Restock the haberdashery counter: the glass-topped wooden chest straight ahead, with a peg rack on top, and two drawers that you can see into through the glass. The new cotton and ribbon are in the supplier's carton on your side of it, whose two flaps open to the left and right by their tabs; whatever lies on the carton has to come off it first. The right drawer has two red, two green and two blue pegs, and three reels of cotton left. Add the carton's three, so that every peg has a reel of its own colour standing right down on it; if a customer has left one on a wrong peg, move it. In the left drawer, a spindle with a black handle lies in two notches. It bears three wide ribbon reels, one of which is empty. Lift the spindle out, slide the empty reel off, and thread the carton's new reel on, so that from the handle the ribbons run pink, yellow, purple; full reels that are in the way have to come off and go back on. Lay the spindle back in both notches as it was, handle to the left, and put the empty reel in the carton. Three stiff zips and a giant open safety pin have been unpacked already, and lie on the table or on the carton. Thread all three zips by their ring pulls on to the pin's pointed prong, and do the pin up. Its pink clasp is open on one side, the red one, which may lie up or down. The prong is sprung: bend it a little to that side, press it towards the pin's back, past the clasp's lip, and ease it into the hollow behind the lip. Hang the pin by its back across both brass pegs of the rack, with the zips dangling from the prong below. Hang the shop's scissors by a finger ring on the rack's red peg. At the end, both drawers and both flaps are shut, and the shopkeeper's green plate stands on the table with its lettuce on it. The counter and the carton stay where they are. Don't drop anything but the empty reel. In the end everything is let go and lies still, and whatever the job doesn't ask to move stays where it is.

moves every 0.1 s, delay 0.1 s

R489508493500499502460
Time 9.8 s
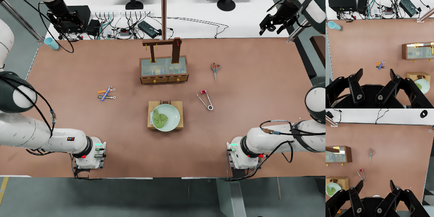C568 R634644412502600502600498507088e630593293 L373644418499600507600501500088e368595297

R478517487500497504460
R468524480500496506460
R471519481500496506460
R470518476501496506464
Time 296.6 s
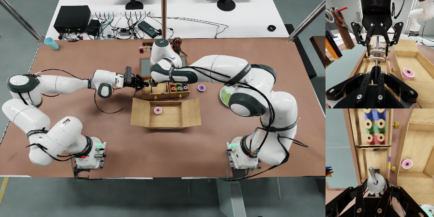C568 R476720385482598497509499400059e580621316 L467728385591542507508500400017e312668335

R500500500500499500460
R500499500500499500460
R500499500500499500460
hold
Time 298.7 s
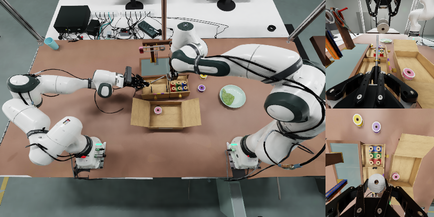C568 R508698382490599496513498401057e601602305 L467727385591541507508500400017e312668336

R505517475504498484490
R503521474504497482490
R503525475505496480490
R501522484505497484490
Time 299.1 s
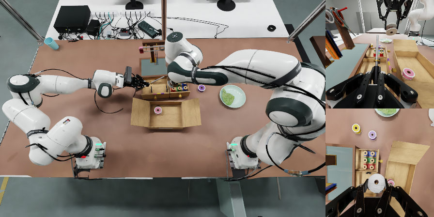C568 R511702371507600499518497402057e599602302 L467728385591542507508500400017e312668336

R498526482506497482490
R498529481507496480490
R497523487506497484490
R494525484507497483490
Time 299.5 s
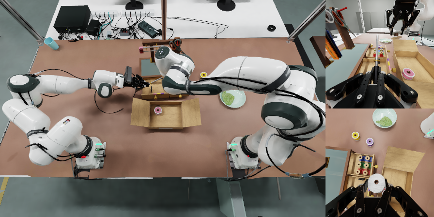C568 R514710362526597503522497403057e594604301 L467728385591542507508500400017e312668336

R495527483507496481490
R495521489507497484490
R493525485508497483490
R493528483508496481490
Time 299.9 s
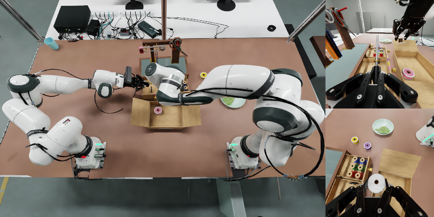C568 R516716355541591508527497404057e588608300 L467728385591542507508500400017e312668336

R493523488507497484490
R492526485508496483490
R493528483510495482490
R493523488509496485490
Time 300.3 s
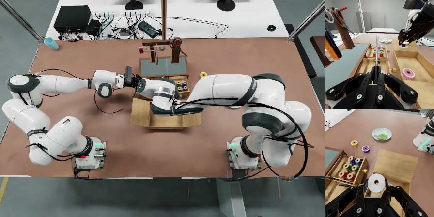C568 R517723348556582515531496405057e580613299 L467728385591542507508500400017e312668336

R492527483508497489490
R492530481507498492490
R494529482506499493490e476522488
R494534489505499495490e476523489
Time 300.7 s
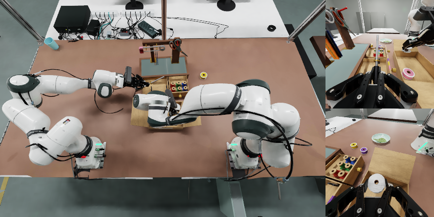C568 R518731340565574520534496406057e573619296 L467727385591542507508500400017e312668335

R493536496505499497490
R492537501504501499490
R491535503503501501490
R490531505502502502490
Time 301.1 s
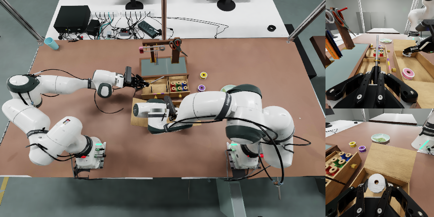C568 R519741337568570524536497407057e568623294 L467727385591542507508500400017e312668335

R489526504502502502490
R489522503502502502490e486517492
R489520502502502502490e486516490
R489519502
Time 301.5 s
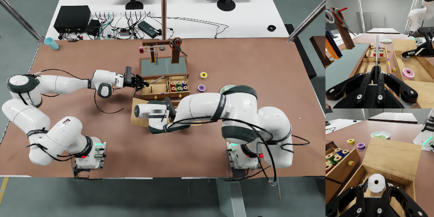C568 R519745338568570523534498406057e566626294 L467727385591542507508500400017e312668335

R489518501
R489516501
R489516502
R489515502e489514491
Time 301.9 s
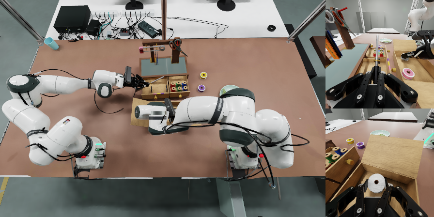C568 R519748338568570524534499406057e564628291 L467727385591542507508500400017e312668335

R490513502e490513491
R490511502
R489510502
R489509501
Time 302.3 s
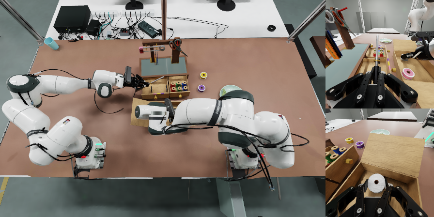C568 R519749338568570523533499406057e564628290 L467727385591542507508500400018e312668335

R490509502
R492508503
R494506502
R497504501
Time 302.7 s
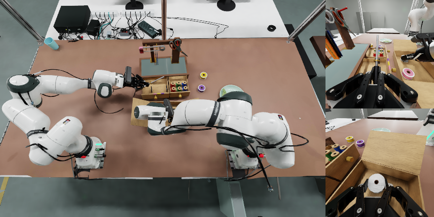C568 R517751338567570524534499406057e563630290 L467727385591542507508500400017e312668335

hold
hold
R501498499
R501497499
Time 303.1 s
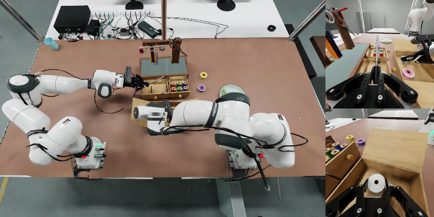C568 R516752338567570524534500406057e562631290 L467727385591542507508500400017e312668335

R502497499
R502498499
R502498499
R502498499
R502498499
R502498499
R502498499
R502498499
R502498499
R502498499
R503499499
R503499499
R502500499
hold
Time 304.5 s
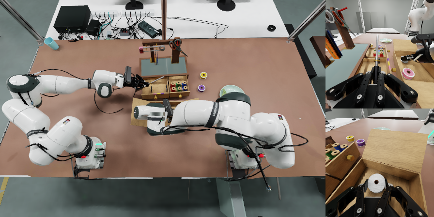C568 R516752338567570524534500406057e562631289 L466727385591542507508500400017e312668335

hold
hold
hold
R500500500500500500520
R500500500500500500520
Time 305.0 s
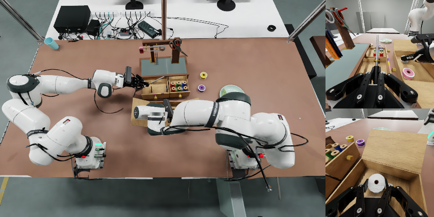C568 R517752338567570524534500406057e562631289 L466727385591542507508500400017e312668335

R500500500500500500520
R499500500500500500515
R488487496500499500500e497502490
R476474492500498500500e496504487
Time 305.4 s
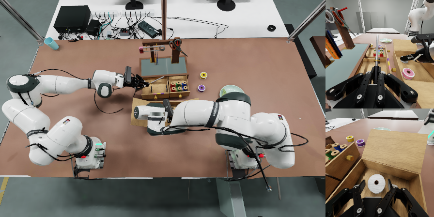C568 R517751338567570524534499406076e562631289 L466727385591542507508500400017e312668335

R473469493500491500500
R474471495501485500500
R482478499501479500500
R489483505502475499500
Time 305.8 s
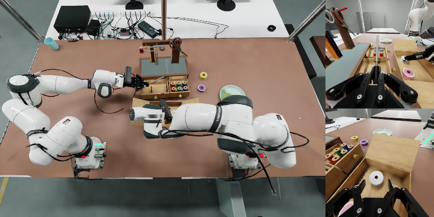C568 R510744334564571528542498409076e563629285 L466727385591542507508500400017e312668335

R493487509502472500500
R494489509502471500500
R493490508502471500500
R492490506501471500500
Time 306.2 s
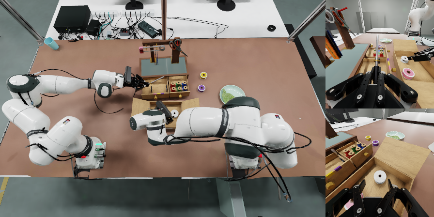C568 R507740335556571544563498423076e566624281 L466727385591542507508500400017e312668335

R489493505501471501500
R487495505501470501500
R486498505501470501500
R486500504501470501500
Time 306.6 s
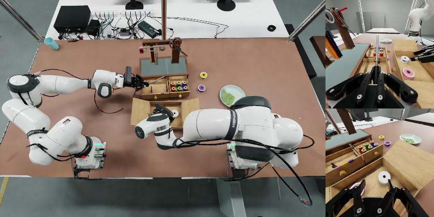C568 R504738336541571558582499443076e571618279 L466727385591542507508500400017e312668335

R485502503501470500500
R485502502501471500500
R485502502501471500500
R484503502500471500500
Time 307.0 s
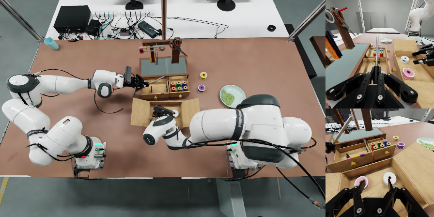C568 R500739337523571567595499468076e575614278 L466727385591542507508500400017e312668335

R484503502500470501500
R484502502500470501500
R485502501500471500500
R486502500501471500500
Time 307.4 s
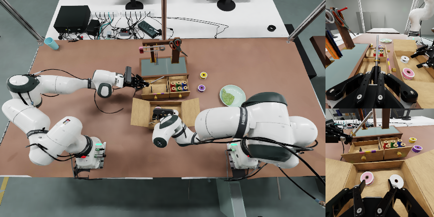C568 R495742337500571570600499500076e579611279 L466727385591542507508500400017e312668335

R482503500501471500500
R480503500500472500500
R483502500500479501500
R486503503500487501500
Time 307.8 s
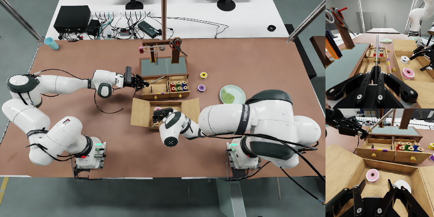C568 R491743337484571569597499524076e580610280 L467727385591542507508500400017e312668335

R488504505500493501500
R488506506500495501500
R488508507501496501500
R487508508501496501500
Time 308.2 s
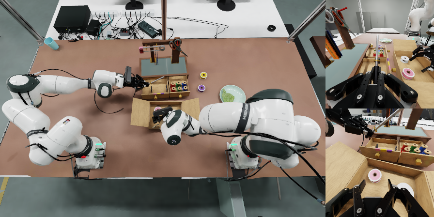C568 R490743337479571567595499531076e580610281 L467727385591542507508500400017e312668335

R487510510501497501500
R486512511500497501500
R485511511501497502500
R485509509501497502500
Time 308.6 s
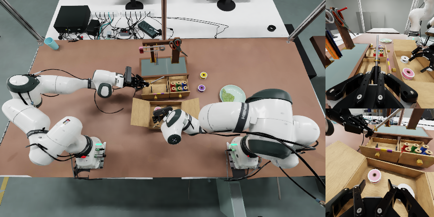C568 R490744338479571567595498532076e580610281 L467727385591542507508500400017e312668335

R486508508501498502500
R486507506
R487506505
R487506505
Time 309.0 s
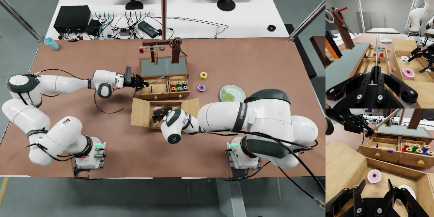C568 R490745339478571567594498533076e579611282 L467727385591542507508500400017e312668335

R489506505
R492505504
R495503502
R498501500
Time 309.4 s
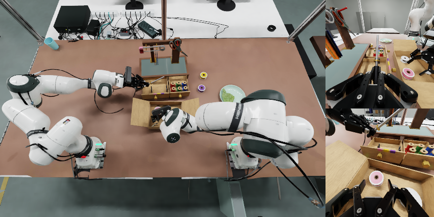C568 R487747340477570567594499534076e577613282 L467727385591542507508500400017e312668335

R500499499
R501498498
R502497498
R502497498
R502497498
R502497498
R502497499
R502497499
R502497500
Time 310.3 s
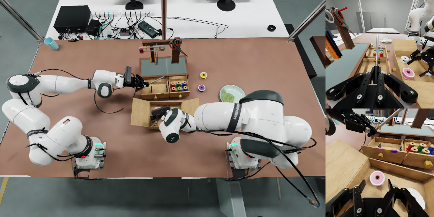C568 R486747340476570567594499534076e576613282 L467727385591542507508500400017e312668335

R502498500
R503499500
R503500500
R504500500
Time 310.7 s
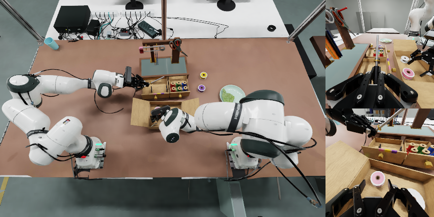C568 R486747340476570567594500534076e576613282 L467727385591542507508500400017e312668335

R503500500
R502500500
hold
hold
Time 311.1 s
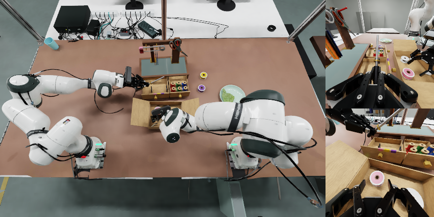C568 R486747340476571567594500534076e576613282 L467727385591542507508500400017e312668335

hold
R498506507
R496513514
R495517516
R493520516
R490520512
R487518509
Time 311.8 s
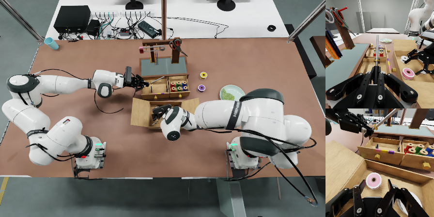C568 R488748344477570567594498533076e576614283 L467727385591542507508500400017e312668335

R486515506
R486513505
R488512504
R489511504
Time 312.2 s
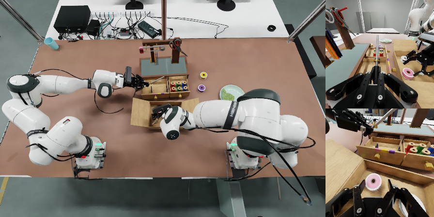C568 R487750345477570567594498533076e574615284 L467727385591542507508500400017e312668335

R489511503
R489511503
R491510504
R493508504
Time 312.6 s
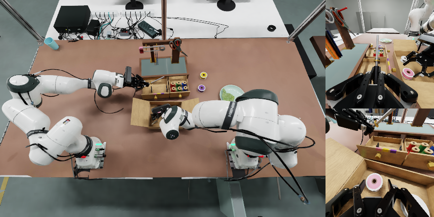C568 R486751345477571567594499534076e573616284 L467727385591542507508500400017e312668335

R496504503500499500460
R498499501500500500460
R500496499500500500460
R501495498500500500460
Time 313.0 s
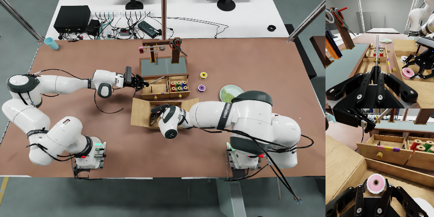C568 R484754346476571567594499534059e571619284 L467727385591542507508500400017e312668335

R503496498500500500460
R503496498500500500460
R503481498500500500460
R503465498
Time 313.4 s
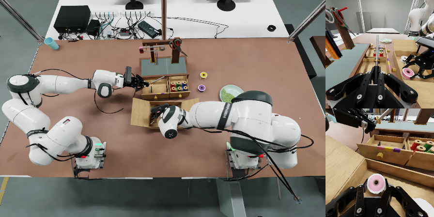C568 R484753346476571567594500534058e571618284 L467727385591542507508500400017e312668335

R506456495498504499490
R512452493496508498490
R520459488493514496490
R524468483490518495490
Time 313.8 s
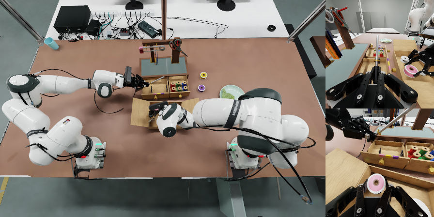C568 R482743347478572566595502530058e576614284 L467727385591542507508500400017e312668335

R527475482488521495490
R527478486486523495490
R527479494486523496490
R525477501485523497490
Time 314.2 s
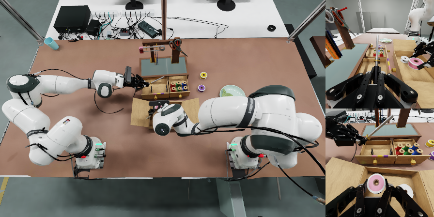C568 R488734343494579561600502508058e582608284 L467727385591542507508500400017e312668335

R523476507485523499490
R521475509485523500490
R520476510485523501490
R518477510485523501490
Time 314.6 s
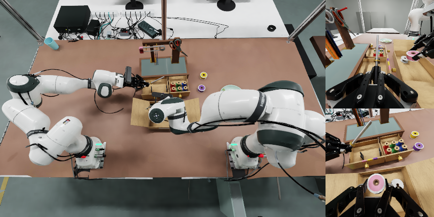C568 R493727346507587550599502483058e586606287 L467727385591542507508500400017e312668335

R517478510485523502490
R516479510485522502490
R515480510485522503490
R514480510485522504490
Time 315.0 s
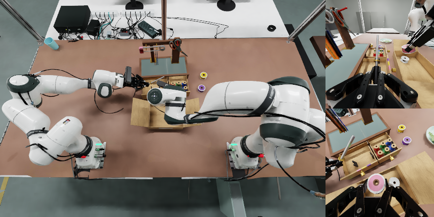C568 R498721352514592536591502459058e589604290 L467727385591542507508500400017e312668335

R513480511486522505490
R513480511486522506490
R512480512486523507490
R512480512487524508490
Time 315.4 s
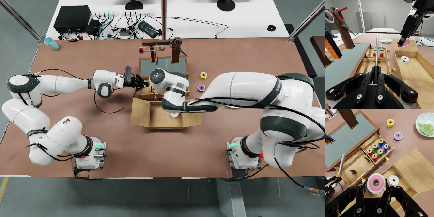C568 R502715358514597521579502439058e592604293 L467727385591542507508500400017e312668335

R511481513488524509490
R510481513488524510490
R510482513489524510490
R509482513489524511490
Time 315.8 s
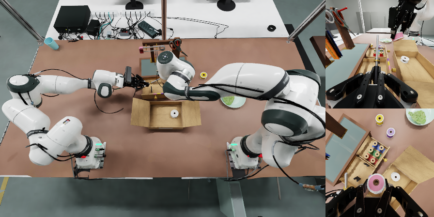C568 R505710365508599509562502421058e595603296 L467727385591542507508500400017e312668335

R508482513490524511490
R507482514490524512490
R505483515491524513490
R504484517492524514490
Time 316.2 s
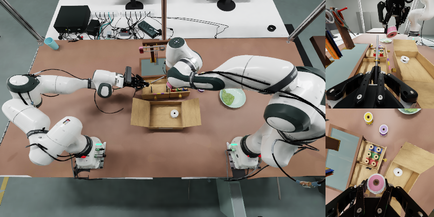C568 R508705373498600501540502408058e598601298 L467727385591542507508500400017e312668335

R503484522494523513490
R504485525494521512490
R502489516495515509490
R497492515496510507490
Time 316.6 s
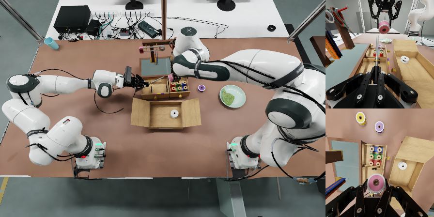C568 R510701383486599499518502402058e601601300 L467727385591542507508500400017e312668335

R492495513497507506490
R488496513497505505490
R484502509497504504490
R482506505497502502490
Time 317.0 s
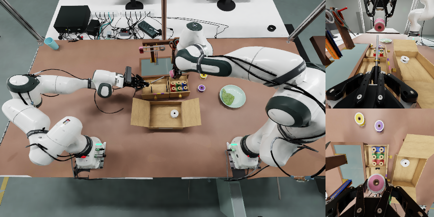C568 R511698387482598499511501401058e601601301 L467727385591542507508500400017e312668335

R480510501497501502490
R479511499497501501490
R479510498497501502490
R481507497497500502490e492507509
